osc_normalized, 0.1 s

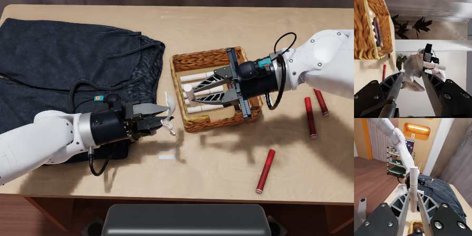R 412 -26 212, -11 95 -29, 96 18 22, 14. L 397 32 153, 14 -98 12, -2 12 99, 38. Camera 8 3 851, 48 1 -88, 0 -100 -1

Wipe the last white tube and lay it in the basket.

[-0.006, 0.013, 0.012, 0.046, 0.065, -0.006, 1.00, 0.001, -0.009, 0.002, 0.000, 0.000, 0.000, 1.00]
